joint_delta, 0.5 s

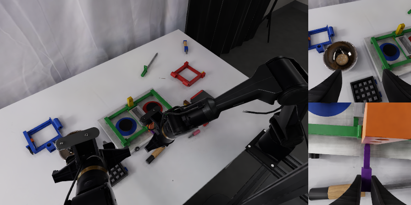R joints 52 112 -69 -22 44 71, 253 8 42, 33 1 -94, 5 -100 1, 13. L joints -18 49 -35 -2 30 2, 261 224 228, 74 -19 -64, -27 -96 -2, 54. Camera 0 227 697, 49 -37 -79, -60 -80 0

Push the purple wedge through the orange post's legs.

R481510483507506485487 L500500500500500500499
